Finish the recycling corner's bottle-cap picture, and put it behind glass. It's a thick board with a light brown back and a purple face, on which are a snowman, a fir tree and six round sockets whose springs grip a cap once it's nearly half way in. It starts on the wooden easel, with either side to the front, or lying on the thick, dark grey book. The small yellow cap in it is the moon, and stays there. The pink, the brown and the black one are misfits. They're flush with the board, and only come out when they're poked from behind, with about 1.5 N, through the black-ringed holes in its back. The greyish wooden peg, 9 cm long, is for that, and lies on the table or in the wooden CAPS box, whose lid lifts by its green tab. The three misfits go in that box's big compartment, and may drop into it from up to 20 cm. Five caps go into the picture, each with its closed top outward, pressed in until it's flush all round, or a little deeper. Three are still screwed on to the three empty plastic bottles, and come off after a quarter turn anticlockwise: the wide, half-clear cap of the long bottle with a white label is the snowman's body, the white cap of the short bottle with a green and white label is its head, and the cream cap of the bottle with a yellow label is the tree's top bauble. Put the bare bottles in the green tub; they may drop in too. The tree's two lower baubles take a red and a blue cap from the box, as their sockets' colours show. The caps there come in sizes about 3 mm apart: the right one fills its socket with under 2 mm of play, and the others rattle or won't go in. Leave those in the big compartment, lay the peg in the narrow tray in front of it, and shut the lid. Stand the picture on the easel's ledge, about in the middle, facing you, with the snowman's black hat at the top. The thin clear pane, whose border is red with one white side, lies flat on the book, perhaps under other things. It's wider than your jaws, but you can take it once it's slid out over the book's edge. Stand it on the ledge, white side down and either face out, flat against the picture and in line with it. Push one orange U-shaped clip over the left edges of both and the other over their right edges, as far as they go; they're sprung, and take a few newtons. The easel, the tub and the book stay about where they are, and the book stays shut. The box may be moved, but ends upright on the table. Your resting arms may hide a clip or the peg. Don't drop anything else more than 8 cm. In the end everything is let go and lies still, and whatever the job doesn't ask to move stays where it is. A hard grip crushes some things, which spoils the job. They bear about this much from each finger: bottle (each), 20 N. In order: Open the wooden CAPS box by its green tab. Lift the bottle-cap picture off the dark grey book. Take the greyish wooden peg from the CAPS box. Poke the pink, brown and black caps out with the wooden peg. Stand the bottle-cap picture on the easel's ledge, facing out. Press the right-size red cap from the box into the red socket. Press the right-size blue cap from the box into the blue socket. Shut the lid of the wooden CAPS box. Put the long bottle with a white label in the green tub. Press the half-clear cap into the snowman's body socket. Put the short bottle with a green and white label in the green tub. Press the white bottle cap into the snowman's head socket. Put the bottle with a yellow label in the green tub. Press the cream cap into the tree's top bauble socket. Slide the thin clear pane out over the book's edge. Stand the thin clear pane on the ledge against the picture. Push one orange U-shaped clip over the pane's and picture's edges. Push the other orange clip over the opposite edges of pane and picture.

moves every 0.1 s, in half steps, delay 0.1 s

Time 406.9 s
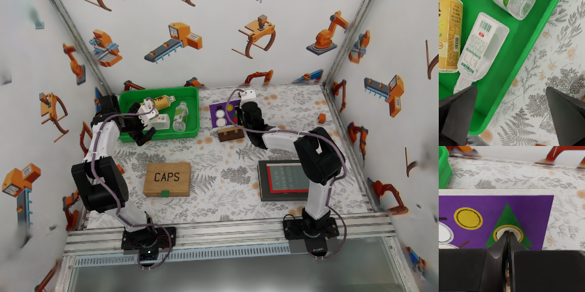C559 R521705424480530593598499521000 L423703397543570557553531421087

R500506500
R500506500
R500506498
R500502494
R498498490
R501494482500500498540
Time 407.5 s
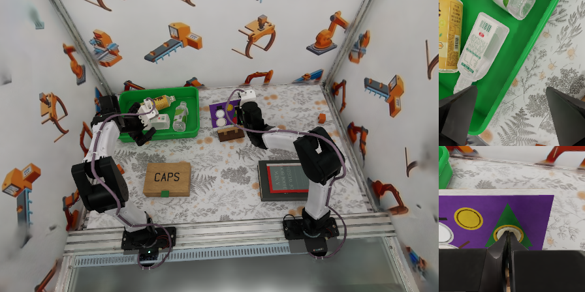C559 R521705425480529594598499521000 L423703397543570557553531421087

R503490474498500498540
R500486460498502498540
R498480450498502498531
R496476446498502500522
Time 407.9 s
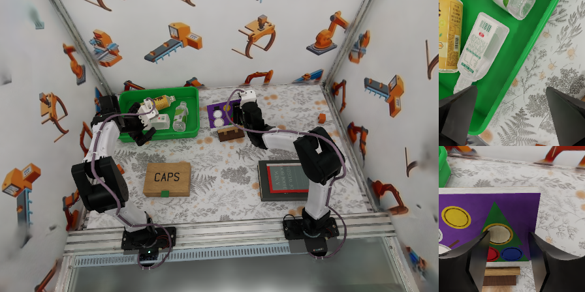C559 R522706424481530593598498521056 L423703397543570557553531421087

R494464448500502502507
R504456456504504502500
R512456463504506504500
R512460463504508504500
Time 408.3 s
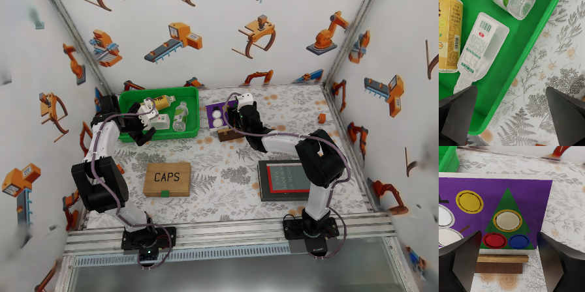C559 R519705419478532592597497524070 L423703397543570557553531421087

R510464462502508504500
R510464462502508504500
R510464464502506504500
R513466469502508504500
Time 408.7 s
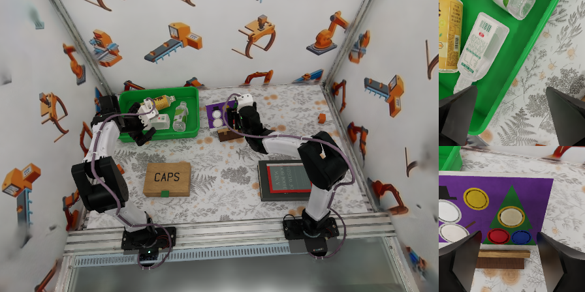C559 R518704417478531592597497524070 L423703397543570557553531421087

R513470473502508504500
R513472475502508504500
R513474477502508504500
R513472477504508504500
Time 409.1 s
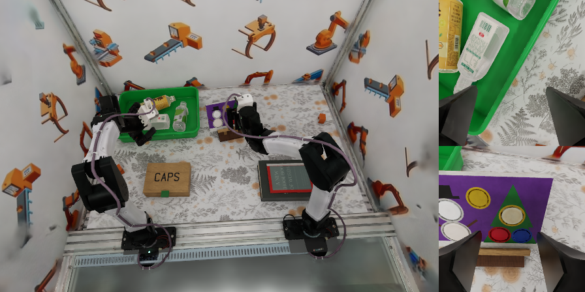C559 R518703416478531592597497524070 L423703397543570557553531421087

R513472477504508504500
R511472482504506504500
R508476490504504504500
R506488496
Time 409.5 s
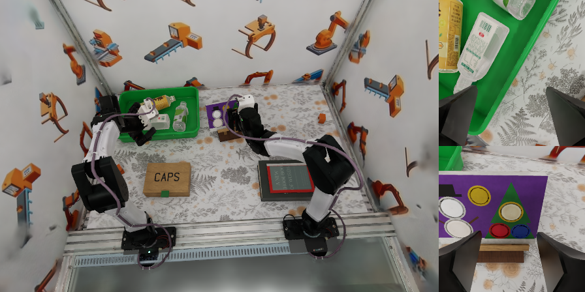C559 R519700414480530593598498522070 L423703397543570557553531421087

R504502498
R500506500
R500506500
hold
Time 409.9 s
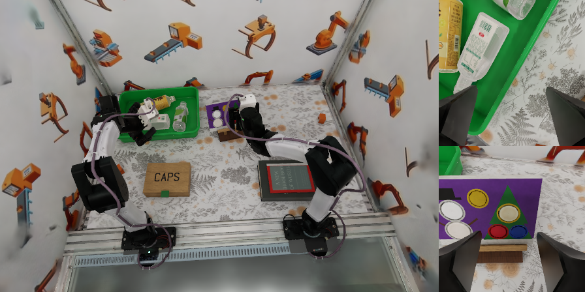C559 R520699413481529594598498521070 L423703397543570557553531421087

hold
hold
hold
R525522471480502499500 L532492503514512499495
R551542438462506496500 L562482509528522499495
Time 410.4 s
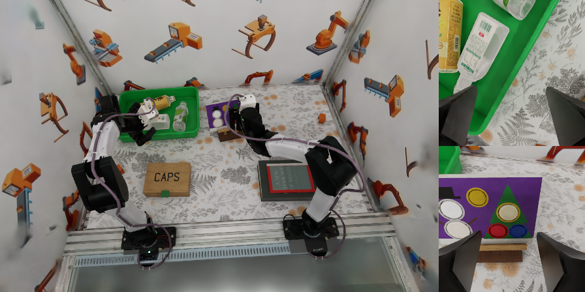C559 R520700413481530593598498521070 L423703397543570557553531421087

R587552404444514501500 L602482503540536498495
R609552387434520507500 L634468500552546498495
R623548384431530513500 L644464497558552499495
R624550382429536515500 L644466493562552499495
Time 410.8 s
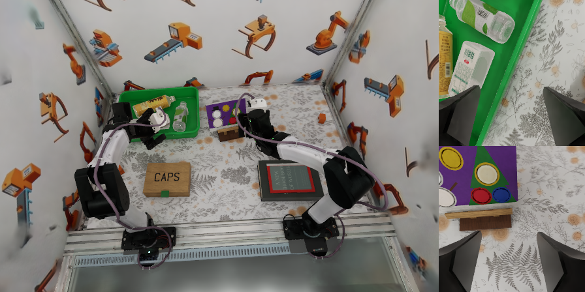C559 R532703401486549586599504513070 L438706394553564556541538417079

R616550379429540517500 L641470486562552501495
R612548377429544519500 L639474478562552501495
R610542379433552521500 L638468470564552499495
R606532381435558523500 L634464464566552497495
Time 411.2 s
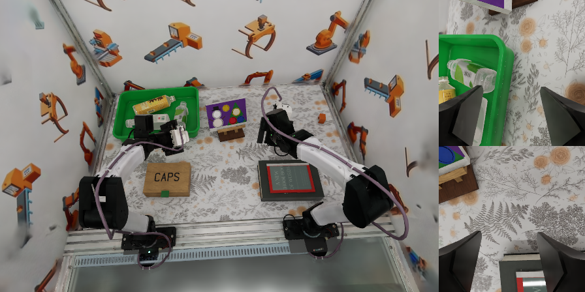C559 R552707387498572570598514489070 L461708388568553551519555418072

R599522390441564525500 L630460454568552493495
R593514398445568525500 L629458448572552491495
R582506408453572526500 L625454440577554488495
R576502415457572526500 L623450434581554486495
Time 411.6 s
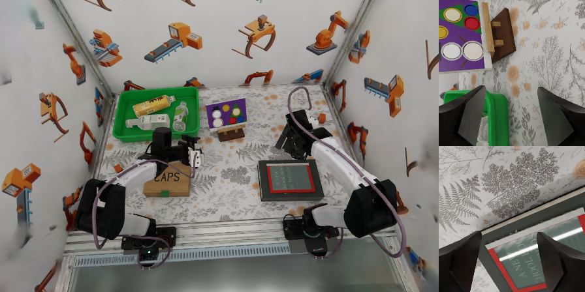C559 R570711374510588547586516452070 L481711377581542541498571430065

R570502421461574526500 L618448425587556482495
R568502425463576526500 L614450419589558480495
R561504429465576526500 L604474417585556480495
R557504433467578526500 L594488414581556480495
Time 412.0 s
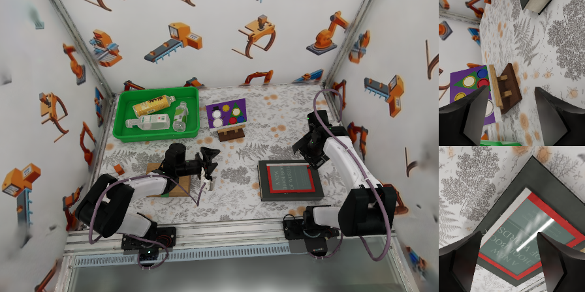C559 R585713364515595527558514419070 L500712363593528524484589458058

R555508438471576525500 L574502421569548481495
R555510444473574525500 L559506427561542483495
R540524454475560523500 L547500438551534482495
R524538459477546521500 L539498442543530484495
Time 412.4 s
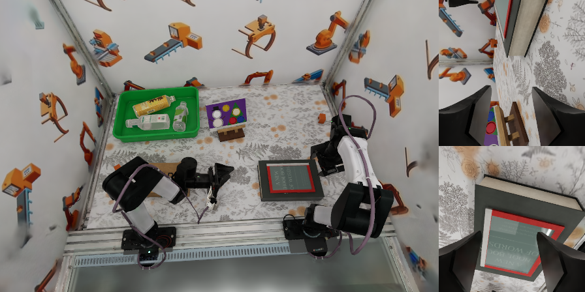C559 R598715357513598512519509402070 L512721351597522505479596483051

R501532470481526517500 L532502447533524487495
R489524473485514513500 L530510449526522491495
R489512483489506512500 L538508462520514493495
R489508485490504510500 L547500474516510493495
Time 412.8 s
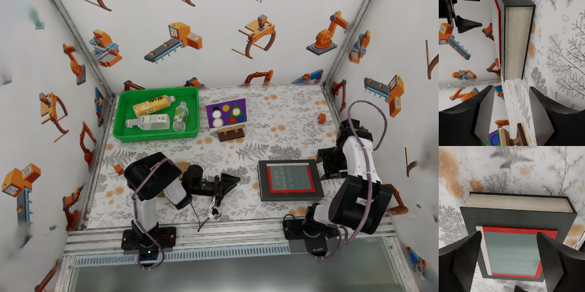C559 R601718354510599505504505400070 L517726343598521495479598494044

R489508485490504510500 L538484492516504491495
R489508485490502510500 L526474509517498489495
R491506486492502508500 L509476514512494491495
R493504486492502506500 L508482510510496492495
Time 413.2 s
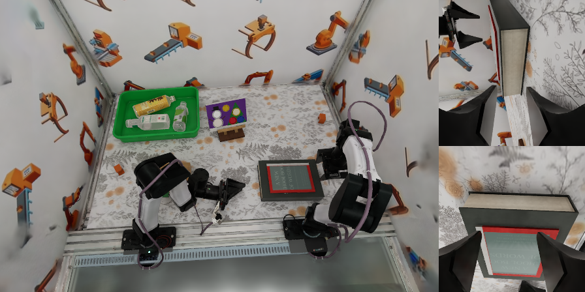C559 R601719354509600504503504400070 L522727339597521491479598498036

R495502488494500504500 L506484510510496492495
R496502490 L506484508510496492495
R498500494 L506486508508496494500
L506488504506498496500
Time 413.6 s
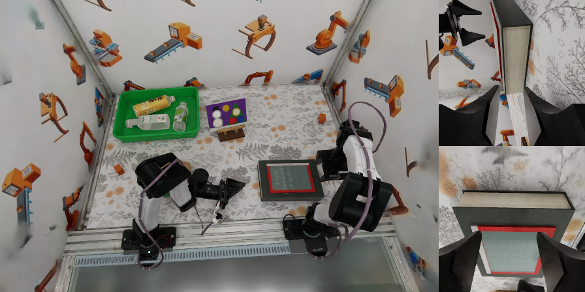C559 R600719353507600502503501400070 L522726340598519492481598499030

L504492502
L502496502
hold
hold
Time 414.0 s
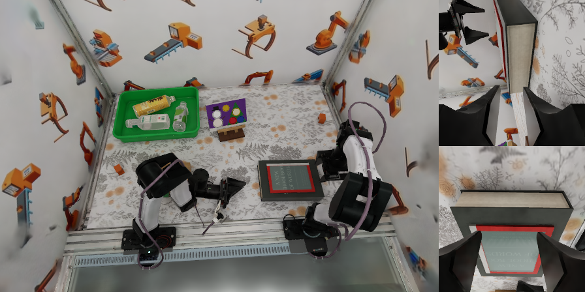C559 R600719352506600501502501400070 L523725341598518494482598501029

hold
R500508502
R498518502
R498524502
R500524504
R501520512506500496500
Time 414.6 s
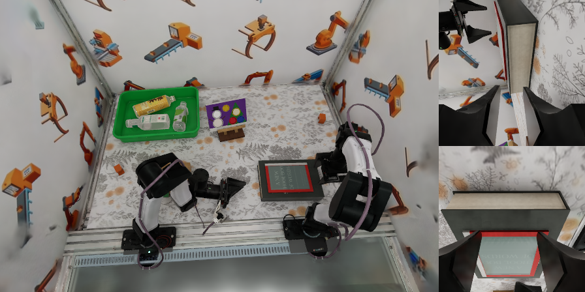C559 R599721350505600499503498400070 L523725341598518494482598502029

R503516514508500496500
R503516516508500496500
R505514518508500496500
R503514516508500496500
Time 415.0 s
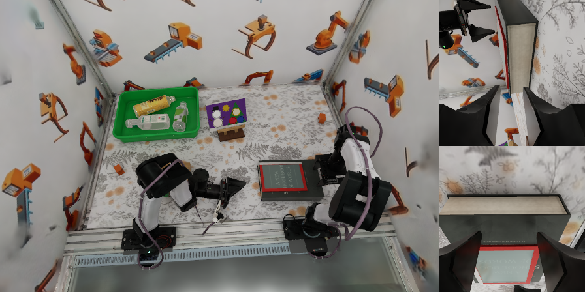C559 R599724350505600498503498400070 L523725341598518494482598502029

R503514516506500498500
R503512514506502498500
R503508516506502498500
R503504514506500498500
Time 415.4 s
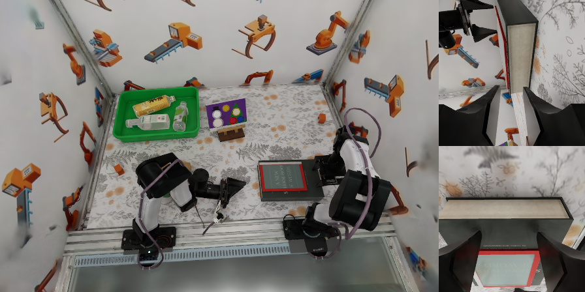C559 R599726350506600499503498400070 L523725341598518494482598502029

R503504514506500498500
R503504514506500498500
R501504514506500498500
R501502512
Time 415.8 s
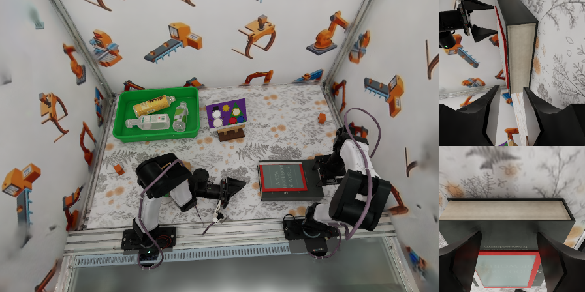C559 R599726351506600500503499400070 L523725341598518494482598502029

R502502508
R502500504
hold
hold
